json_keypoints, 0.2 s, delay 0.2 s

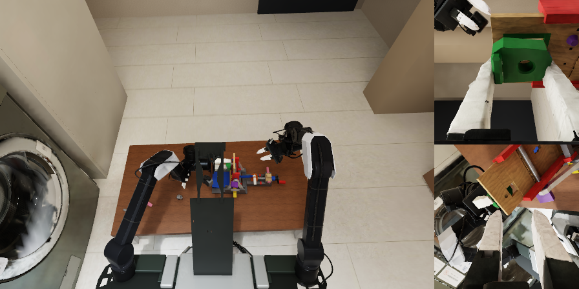R 401 -207 532, 13 72 -68, -58 -50 -64, 27. L 391 -53 470, -1 -100 -2, 0 2 -100, 47. Camera -175 -26 1455, 57 1 -82, 0 -100 -2
{"right": {"points": [385.3, -293.7, 613.4, 414.9, -195.6, 546.7, 387.7, -218.8, 516.8]}, "left": {"points": [391.9, 66.5, 472.4, 390.6, -52.8, 436.7, 390.6, -54.1, 503.5]}}

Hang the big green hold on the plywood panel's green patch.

{"right": {"points": [385.3, -293.7, 613.3, 415.0, -195.5, 546.7, 387.8, -218.9, 516.7]}, "left": {"points": [392.4, 63.7, 467.5, 390.2, -56.2, 455.9, 390.2, -56.4, 477.3]}}
